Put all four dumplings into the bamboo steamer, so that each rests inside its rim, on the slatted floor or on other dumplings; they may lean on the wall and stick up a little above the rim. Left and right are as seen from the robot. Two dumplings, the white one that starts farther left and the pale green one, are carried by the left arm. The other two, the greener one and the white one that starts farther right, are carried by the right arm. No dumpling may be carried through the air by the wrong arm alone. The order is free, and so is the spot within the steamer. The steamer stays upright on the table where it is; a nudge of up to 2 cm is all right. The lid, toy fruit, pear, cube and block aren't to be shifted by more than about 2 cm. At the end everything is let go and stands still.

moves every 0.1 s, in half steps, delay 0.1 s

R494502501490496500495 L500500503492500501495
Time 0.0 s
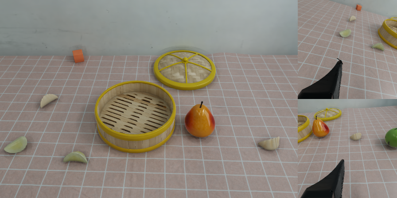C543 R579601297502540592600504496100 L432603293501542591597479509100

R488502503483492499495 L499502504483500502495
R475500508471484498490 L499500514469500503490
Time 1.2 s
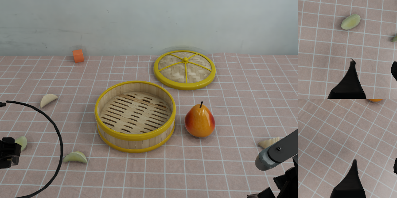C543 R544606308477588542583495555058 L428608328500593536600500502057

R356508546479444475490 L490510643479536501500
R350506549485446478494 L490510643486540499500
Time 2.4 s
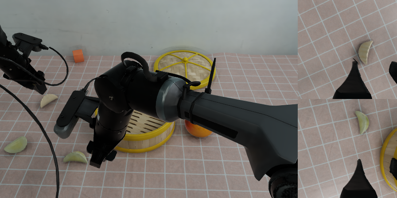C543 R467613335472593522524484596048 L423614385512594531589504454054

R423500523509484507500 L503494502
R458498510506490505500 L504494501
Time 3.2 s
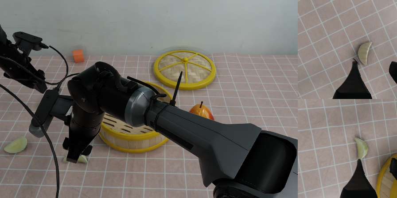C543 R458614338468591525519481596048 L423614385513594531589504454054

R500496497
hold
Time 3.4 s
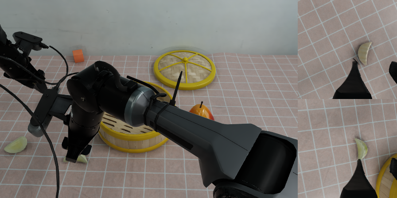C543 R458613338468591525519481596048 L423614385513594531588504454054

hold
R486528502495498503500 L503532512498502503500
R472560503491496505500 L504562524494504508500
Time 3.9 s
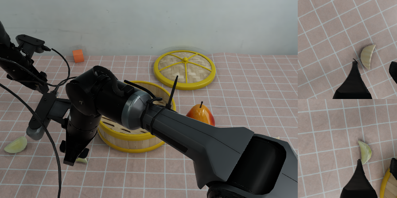C543 R454620337467592520517485597048 L423621388511595529588504452054

R473570512496498505500 L506570515489504507500
R479546514 L503550510492502504500
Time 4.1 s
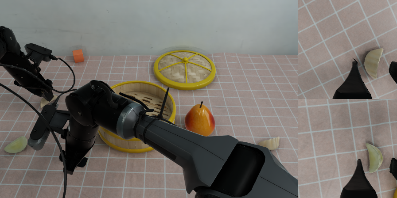C543 R453628337467593517516487598048 L424629389510596525587504451054

R484520513502500507500 L499522504496500505495
R490504512503500505500 L499506502499498504495
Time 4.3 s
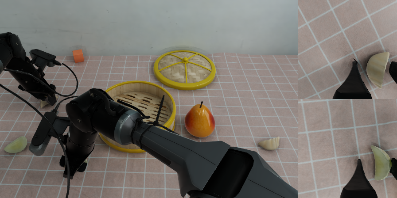C543 R452631337466593517516488598048 L424631390510597524587503450052

R493500509 L498500499500498503490
R495500509 L500498500500498503490
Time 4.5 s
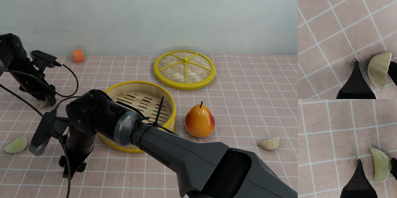C543 R451631337466592518516487598048 L424632390510597523587503450046

R497500507 L499498502500500503490
R497502507 L498494503500500503490
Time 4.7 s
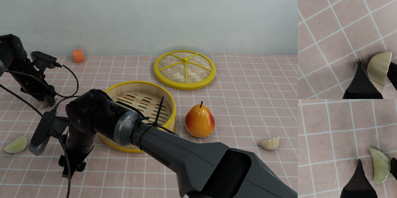C543 R451631337466592518516487598048 L424632390510597523587503450038

R497502507 L499496502502500501490
R498500506 L501502498499500502490
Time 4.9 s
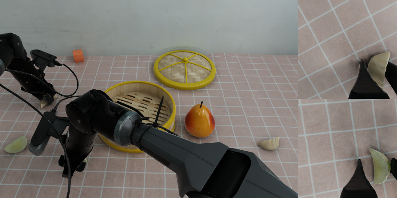C543 R451631338465592518516487598048 L424631390509597524587504450030

R499500504 L500504497499500502490
R502498504 L500498503502500501490
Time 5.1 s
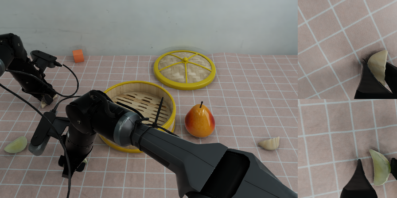C543 R450631338465592518516487598048 L424632390509597523587504450024

L499500502500500500490
L499500502500500500495
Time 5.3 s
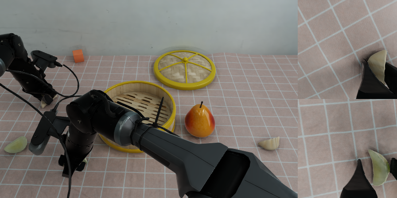C543 R451631338465592518516487598048 L424632390509597523587504450024

L499498502500500500495
R501500498500500500495 L500502500500500500495
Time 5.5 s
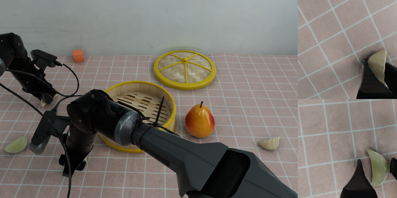C543 R451631338465592518516487598048 L424631390509597524587505450024

R500502497500500500495 L500504497498500499505
R501502498500500500490 L500504497
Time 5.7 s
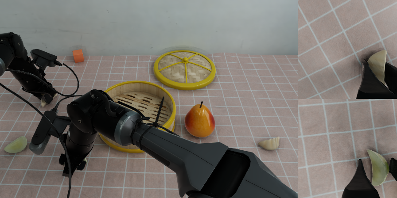C543 R451631338465592518516487598044 L424631390509597524587505450024

R501498498500500500490
R500498500500500500490
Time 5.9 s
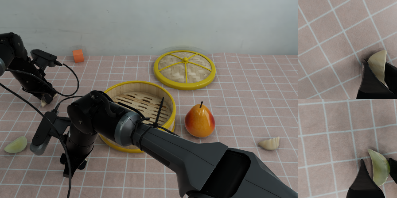C543 R451631338465592518516487598036 L424631390509597524587504450024

R498498499500500500490
R498500499500500500490
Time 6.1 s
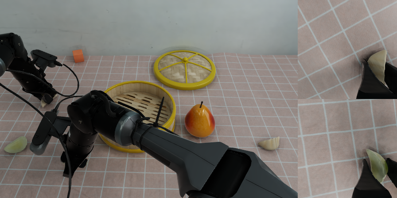C543 R451631338465592518516487598028 L424631390509597524587504450024

R500500500500500500490
R504484498500500500490 L501486496503500500500
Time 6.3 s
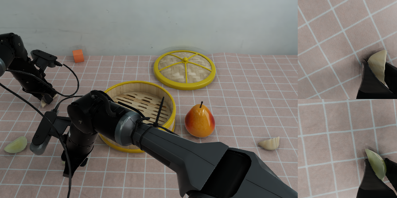C543 R451631338465592518516487598026 L424631390509597524587504450024

R509470495500500500495 L499470494506500499500
R519442489500500500495 L497438490512500502500
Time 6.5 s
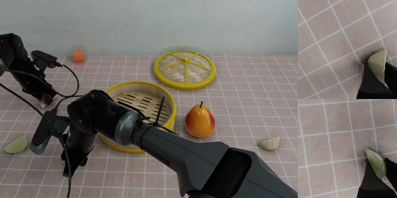C543 R451629338464591519517486598026 L424631388509597522587504450024

R527422486498500499495 L496410492517500501500
R530418485498500499505 L494398495523500500500
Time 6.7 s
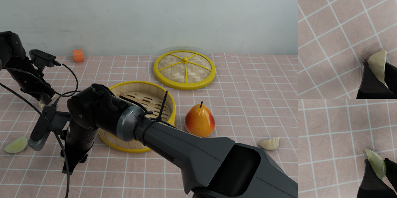C543 R452623337463591519517486598026 L424626387509597524587505451024

R531424487 L493400497523500500500
R524456489 L493434502517500501500
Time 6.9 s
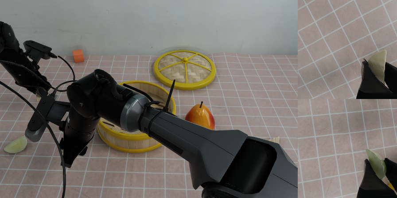C543 R454615337462590520517485598026 L424618386508595529587507451024

R518486494497500495500 L496464505510500500500
R512506494497500495500 L498484506506500499500
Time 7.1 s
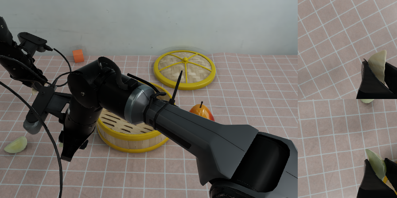C543 R454611336462590520517485597026 L423614386508594532587509451024

R511510496497500495500 L498492506
R510510497 L498492506
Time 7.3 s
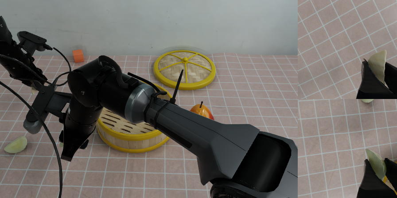C543 R455612336463591520517486598026 L423614386508594532587509451024

R508508496 L499492504
R507506498 L499492504
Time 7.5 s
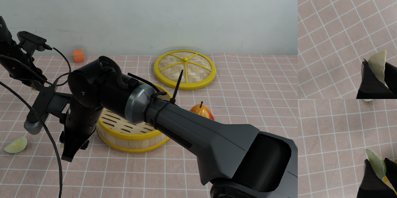C543 R455613336463591519517486598026 L423614386508594532587509451024

R506504499 L499492504
L499492504
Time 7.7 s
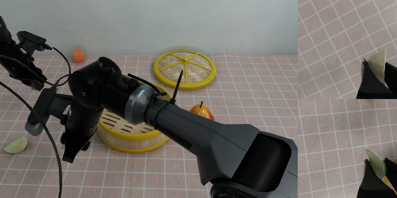C543 R456613336464592519517487598026 L423614386508594533587509451024

L500496503
L500496503
